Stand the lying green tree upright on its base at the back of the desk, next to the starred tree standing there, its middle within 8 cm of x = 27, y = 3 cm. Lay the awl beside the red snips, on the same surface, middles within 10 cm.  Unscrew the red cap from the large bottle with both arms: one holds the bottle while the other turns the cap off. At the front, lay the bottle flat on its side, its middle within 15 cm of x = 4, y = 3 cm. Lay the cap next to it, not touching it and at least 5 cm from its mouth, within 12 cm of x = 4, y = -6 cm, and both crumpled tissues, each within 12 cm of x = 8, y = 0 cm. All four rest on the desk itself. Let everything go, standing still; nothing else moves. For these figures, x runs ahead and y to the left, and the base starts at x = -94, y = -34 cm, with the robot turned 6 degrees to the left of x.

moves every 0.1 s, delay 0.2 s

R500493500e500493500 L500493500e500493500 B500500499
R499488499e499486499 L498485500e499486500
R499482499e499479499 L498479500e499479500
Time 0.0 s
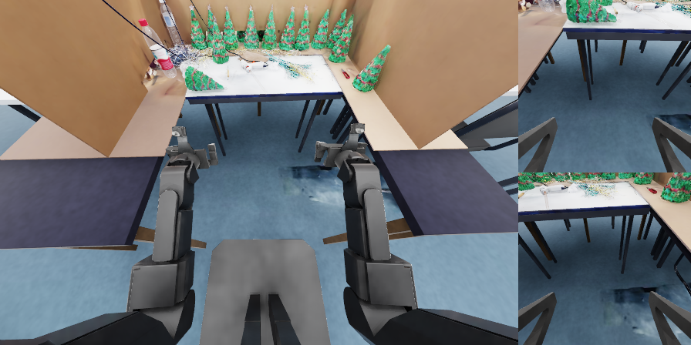C560 R565597336500538592600501499100e575606220 L449599337499540592600497502099e439606220

R499476499e500474499 L498473500e499473500
R499472499e500469499 L498469500e499469500
R499468499e499466499 L498465500e499465500
R499464500e499462499 L498462500e499461500
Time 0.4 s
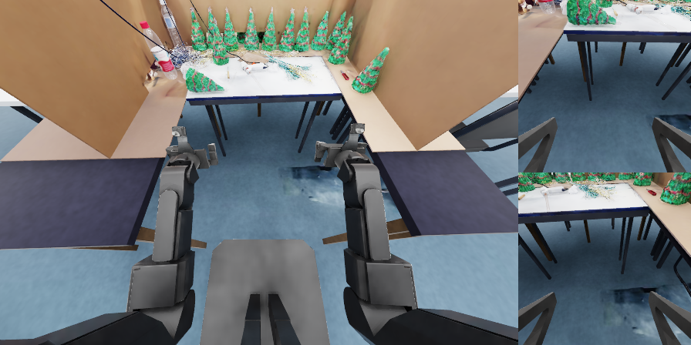C560 R564599338499539592600501500100e575609222 L448602337498541591600497504099e440609220

R499459501e499458499 L498457501e500458499
R499458501e499454498 L499455502e500454499
R500459500e499450495 L498455502e500450498
R500460500e499446493 L498456502e500445496
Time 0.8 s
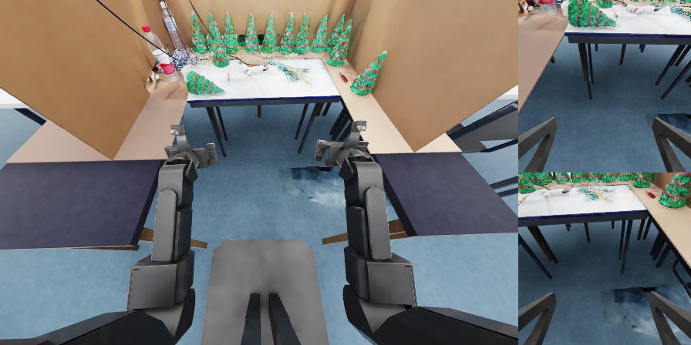C561 R562596334500539592600502499100e572609219 L445599333498542591600497503099e436609218

R500459500e499442491 L498456502e500441494
R500459500e499438490 L498456501e500437492
R499459500e498434488 L498456501e500433490
R498467500e497437486 L497463501e501436488
